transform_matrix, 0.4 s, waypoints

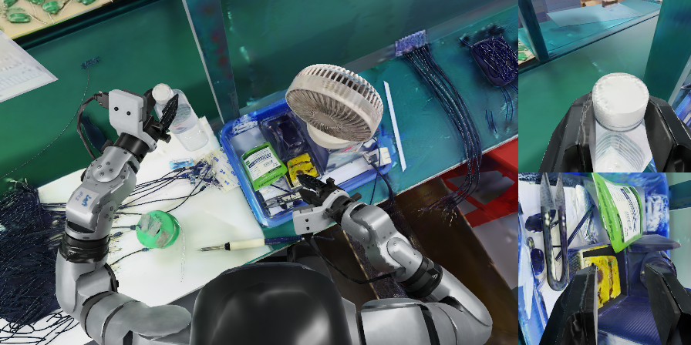R 235 -85 84, 58 52 -63, 67 13 73, 33. L 386 159 224, 89 -40 -22, -41 -91 1, 33. Camera 109 14 720, 24 -2 -97, -8 -100 0
right matrix: -0.460 0.672 0.581 0.235 0.844 0.126 0.522 -0.085 0.277 0.730 -0.625 0.084; gripper: 0.033
left matrix: 0.203 -0.412 0.888 0.386 -0.076 -0.911 -0.405 0.159 0.976 0.014 -0.217 0.224; gripper: 0.033

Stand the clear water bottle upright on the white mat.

right matrix: -0.612 0.529 0.587 0.241 0.791 0.417 0.449 -0.040 -0.007 0.739 -0.674 0.058; gripper: 0.034
left matrix: 0.198 -0.411 0.890 0.387 -0.085 -0.912 -0.402 0.160 0.976 0.004 -0.216 0.220; gripper: 0.058
